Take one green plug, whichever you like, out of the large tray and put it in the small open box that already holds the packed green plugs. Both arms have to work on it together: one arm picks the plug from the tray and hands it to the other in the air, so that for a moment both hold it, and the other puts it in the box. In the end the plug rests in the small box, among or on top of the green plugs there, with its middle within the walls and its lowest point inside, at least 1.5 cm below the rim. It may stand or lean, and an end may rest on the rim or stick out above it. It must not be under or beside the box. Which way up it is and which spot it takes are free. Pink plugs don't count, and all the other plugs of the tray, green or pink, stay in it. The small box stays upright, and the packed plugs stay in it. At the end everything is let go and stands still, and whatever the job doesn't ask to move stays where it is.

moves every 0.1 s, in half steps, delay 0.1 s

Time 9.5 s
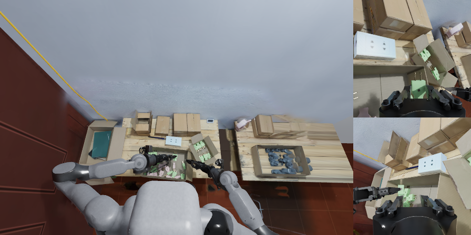C565 R514796302425551543562576518034e603736185 L499802310574562525567431472029e359728268

R460504506496498506500e518500539 L491496517502496494490
R472502506e530480542 L493496512
R480508501 L496498508
R480506501 L500498504
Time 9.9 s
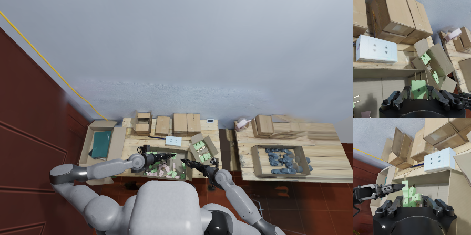C565 R507797303423549542560578518034e605737192 L497801312576560527565429473029e358727266

R480500503e516486529 L500498504
R484498503e524476535 L502498504
R486502499 L502498504
R486502499
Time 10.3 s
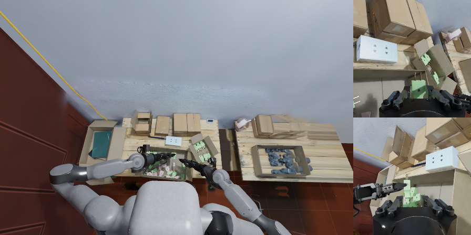C565 R503798303424549542560578517034e608735197 L497801313576560527565429473029e358727266

R486500503e507496518
R486500503e509492522
R492500500
R496500498
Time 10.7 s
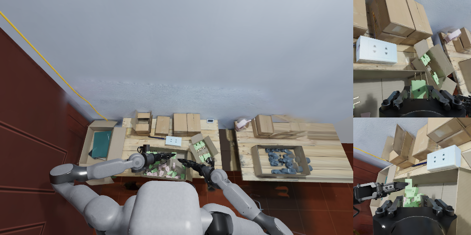C565 R501798304423549542560578517034e608736199 L497801313576559527565429473029e358727266

hold
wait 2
R486504505
R474508507502502498500
R475510509
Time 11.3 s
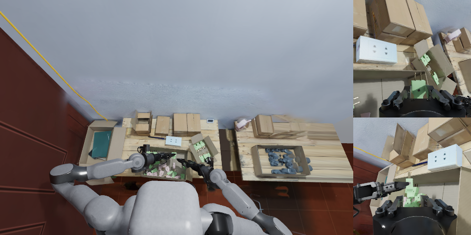C565 R499799304424549542560578517034e608737200 L497801313576559527565429473029e358727266

R484504505e501506518
R490504507e505500522
R490508507500498498500
R488508507
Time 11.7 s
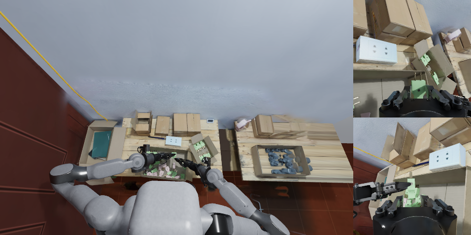C565 R496800305424550542561578518034e606740202 L497801313576559527565429473029e358727266

R490508507
R492508504
R492508504e501502514
R490508505e503500518
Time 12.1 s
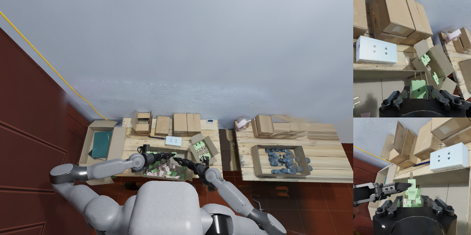C565 R494801307424550542561577518034e605743204 L497801313576559527565429473029e358727266

R496504504500500498466
R500502502500502498466
R500500500500500500477
R500500500500500500488
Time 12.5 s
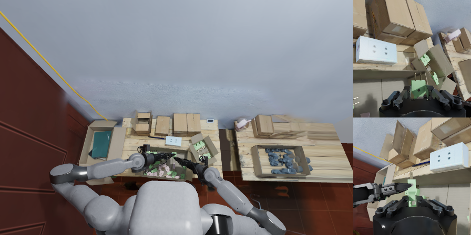C565 R493802307425550542561577518013e606743206 L497801313576559527565429473029e358727266

R500500500500500500488
R500500500500500500488
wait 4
L498500498500500500520
L498500498500500500520
L500500500500500500517
L502500498500500498505
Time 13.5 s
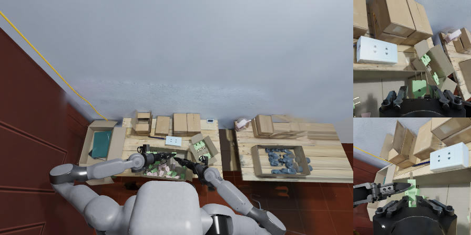C565 R493802307425550542561577518013e606743205 L497801313575560528566429473044e358727266

hold
hold
hold
L486490497
L473480492
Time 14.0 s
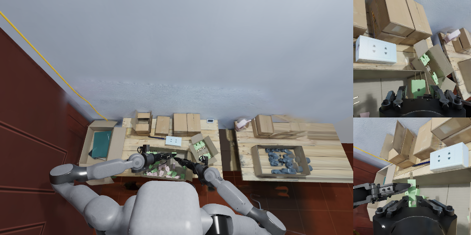C565 R493802307425550542561577518013e606743206 L497801313576559527565429473047e357726264

R520500505500498492490 L457466488
R541500508499496484490 L447458489
R531496510499496488490 L464472496
R537496512499494482490e526460531 L464476498
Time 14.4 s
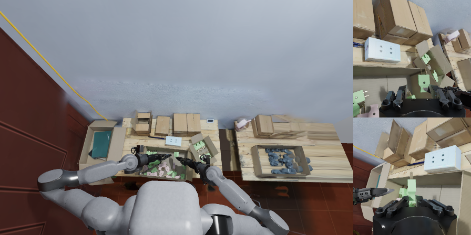C565 R498802308427555540566573518013e608739207 L488796311576559527565429473047e351719257

R559498515498492472490e532442542 L452472495
R549494515499494478490 L456478503
R545496511499492478490 L470486502
R559500513496490470490 L472486500
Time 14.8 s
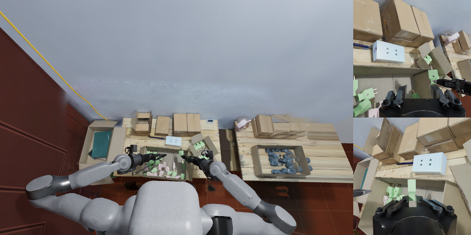C565 R507802310435567536576562520013e613731213 L480792310576559527565429473047e347713250

R547494517499494478490e516458531 L476490503
R547494517501494478490e516458531 L490494505
R563504512498490470490 L500496502
R547500513499494478490 L500496502
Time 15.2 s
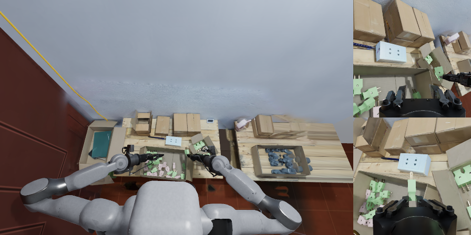C565 R519802312447579531585547524013e615724219 L476791310576559527565429473047e346711246

R549502515499494478490 L500496502
R563508512496490470490e515430553
R553504517499494476490
R555506517499494476490
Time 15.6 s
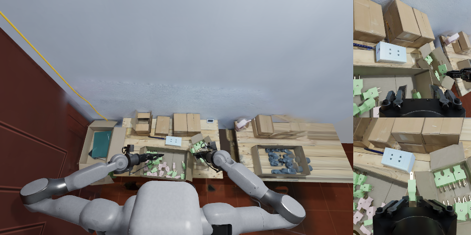C565 R529803314460588527590532528013e617716226 L476791310576559527565429473047e346711246

R563512514496492470490
R557508517498494474490e501434548
R557508517498494474490e497438546
R553508517499494476490
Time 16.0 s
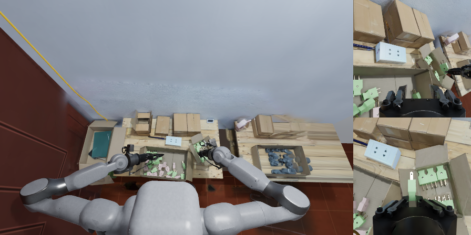C565 R539805316474594523593518532013e618705234 L476790310576559527565429473047e346711246

R543508514499494480490
R535510508499496484490
R520506505500498492490
R516506505500498494490
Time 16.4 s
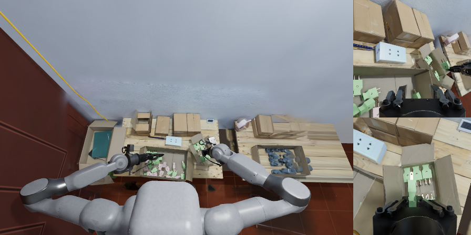C565 R547807318485597521593507535013e617698241 L476790310576559527565429473047e346711246

R516506505500498492490e495482518
R514506505500498492490
R512504505
R514506503500500496490
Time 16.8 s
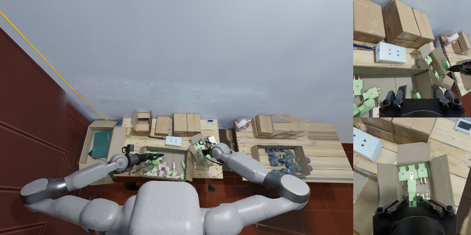C565 R549808319489597521593502537013e616695244 L476790310576559527565429473047e346711246

R514506501498498494490e493478518
R512506503498498494490e491472525
R510502505
R506502502
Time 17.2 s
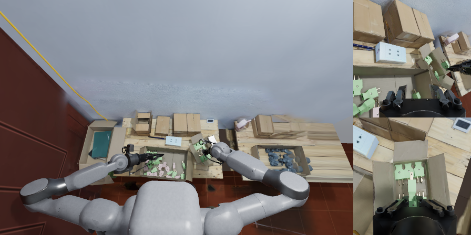C565 R551809320492598520593500538013e615692247 L476790310576559527565429473047e346711246

hold
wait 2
R498520506
R493542510
R494554504
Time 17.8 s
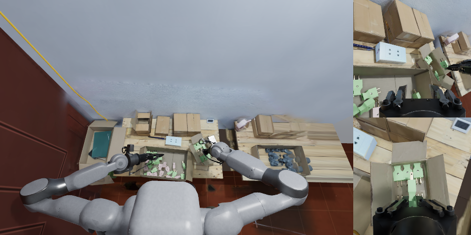C565 R551812321492598520593500537013e614692249 L476790310576559527565429473047e346711246

R496550502e481496545
R500536500e482488539
R502526502
R502524502
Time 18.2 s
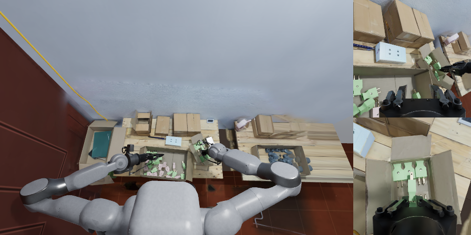C565 R550820322492598520593500537013e611692257 L476790310576559527565429473047e346711246

R500524498
R500522496e487492525
R500518498e485488525
R502510500
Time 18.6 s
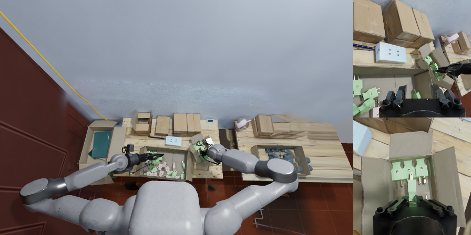C565 R550825322492598520593500537013e609692261 L476790310576559527565429473047e346711246

R500510500
R498512500
R498514498
R500510498e489490519
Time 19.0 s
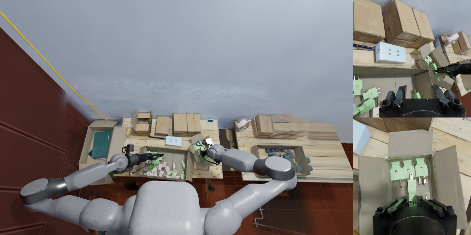C565 R550827322492598520593500537013e608691263 L476790310576559527565429473047e346711246

R500506498e489488515
R502504496
R502504496
R502504496
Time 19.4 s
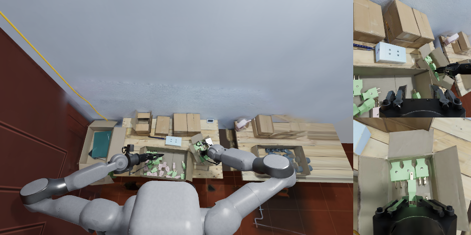C565 R550827322492598520593500537013e606690265 L476790310576559527565429473047e346711246

R502504496
R502504496
R502504496
R502504496
R502504496500500498516
R502504496500500498516
R500504494498500500513
R498500496
hold
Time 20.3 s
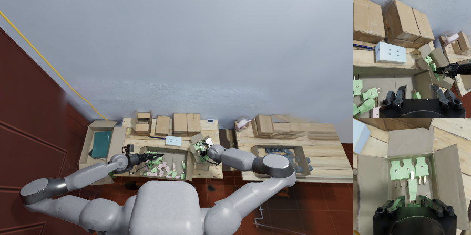C565 R550828322493598520593500537027e606690265 L476790310576559527565429473047e346711246

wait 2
R500480498
R498458498
R496430496
R495414490
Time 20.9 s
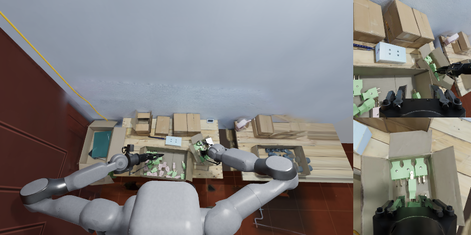C565 R551822321493598519593499537027e608688261 L476790310576559527565429473047e346711246

R491408486502500502533
R491408484502498502533e515462445
R491424486502498500523e508462459
R493440490502500500506
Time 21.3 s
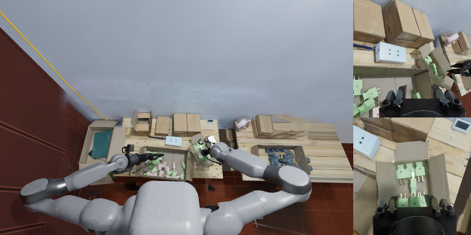C565 R550804318493598520593499537056e612681251 L476790310576559527565429473047e346711246

R495470490
R498490498e500490496
Re496490504
hold
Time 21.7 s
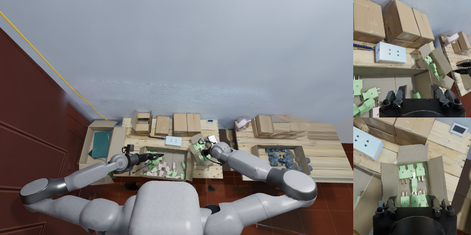C565 R550799317493598520593499537059e613679247 L476790310576559527565429473047e346711246

hold
hold
hold
hold
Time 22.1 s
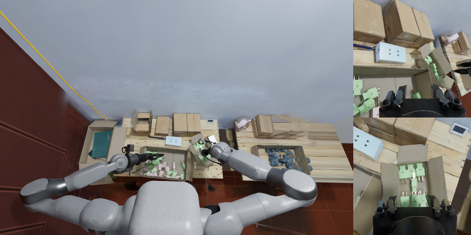C565 R550799317493598520593499537059e612678247 L476790310576559527565429473047e346711246

hold
hold
hold
hold
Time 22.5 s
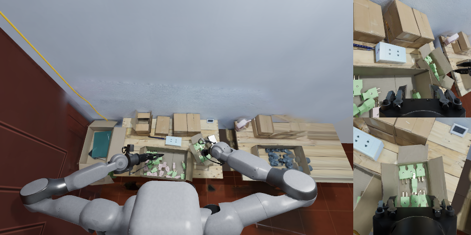C565 R550799317493598520593499537059e612678247 L476790310576559527565429473047e346711246

hold
hold
hold
hold
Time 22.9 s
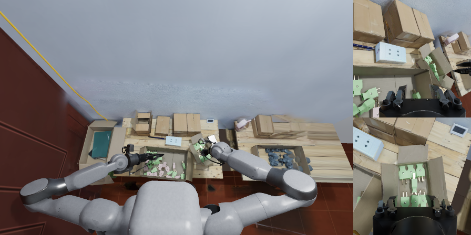C565 R550799317493598520593499537059e612678247 L476790310576559527565429473047e346711246

done
